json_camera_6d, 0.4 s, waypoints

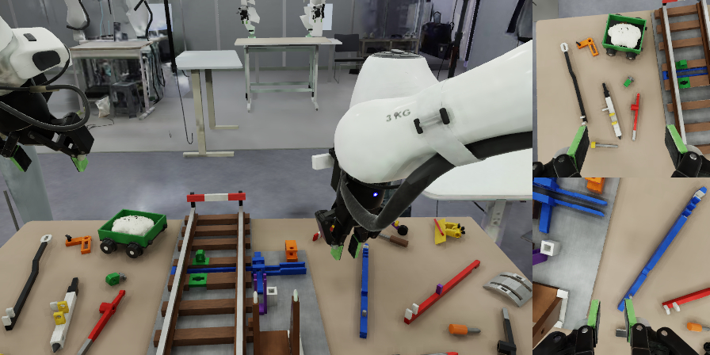R 140 130 694, -10 85 52, 95 -7 30, 26. L -331 -15 616, 2 61 79, 100 0 -2, 82. Camera 557, -1 -90 -43
{"right": {"position": [0.140, 0.130, 0.694], "rotation": [-0.297, -0.528, 0.796, 0.950, -0.075, 0.305], "gripper": 0.026}, "left": {"position": [-0.331, -0.015, 0.616], "rotation": [0.014, -0.792, 0.611, 1.000, 0.002, -0.022], "gripper": 0.082}}

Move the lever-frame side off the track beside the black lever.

{"right": {"position": [0.050, 0.145, 0.595], "rotation": [-0.067, -0.435, 0.898, 0.998, -0.032, 0.059], "gripper": 0.026}, "left": {"position": [-0.331, -0.015, 0.616], "rotation": [0.014, -0.791, 0.612, 1.000, 0.002, -0.021], "gripper": 0.082}}
